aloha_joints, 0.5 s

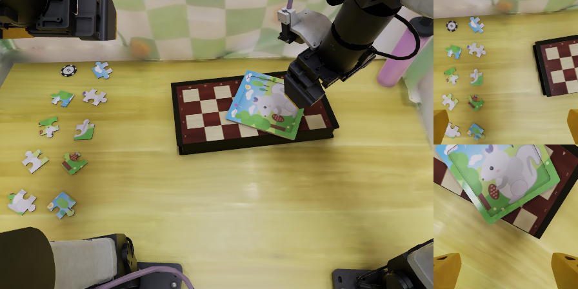R joints 25 92 87 -73 1 -15, 298 -93 187, 19 8 -98, 64 -77 6, 73. L joints 12 76 98 -83 6 11, 275 273 317, 50 2 -87, 0 -100 -2, 94. Camera -55 53 582, 51 4 -86, 4 -100 -2
[0.215, 1.325, 1.717, -1.450, 0.098, 0.196, 1.00, 0.437, 1.604, 1.513, -1.272, 0.018, -0.262, 0.77]

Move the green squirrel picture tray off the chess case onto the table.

[0.215, 1.325, 1.717, -1.450, 0.098, 0.196, 1.00, 0.563, 1.789, 1.558, -1.215, 0.026, -0.341, 0.64]
